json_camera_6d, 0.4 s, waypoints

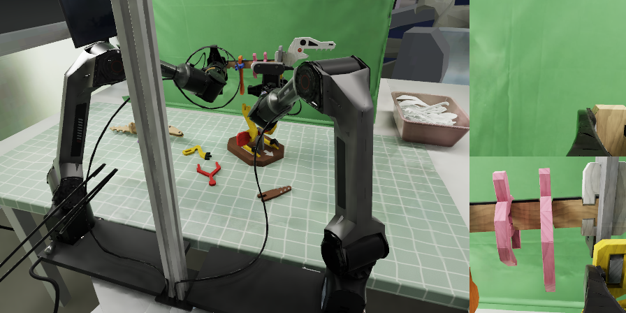R 126 -222 888, 26 -56 79, 96 9 -25, 25. L -53 -292 958, 2 -51 86, -9 -86 -51, 24. Camera 531, 0 -84 -54
{"right": {"position": [0.126, -0.222, 0.888], "rotation": [-0.065, -0.825, -0.562, 0.964, 0.094, -0.250], "gripper": 0.025}, "left": {"position": [-0.053, -0.292, 0.958], "rotation": [-0.995, 0.070, 0.065, -0.093, -0.855, -0.510], "gripper": 0.024}}

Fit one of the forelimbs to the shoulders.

{"right": {"position": [0.130, -0.229, 0.898], "rotation": [-0.064, -0.826, -0.560, 0.964, 0.095, -0.249], "gripper": 0.000}, "left": {"position": [-0.053, -0.292, 0.958], "rotation": [-0.995, 0.061, 0.075, -0.091, -0.856, -0.509], "gripper": 0.000}}
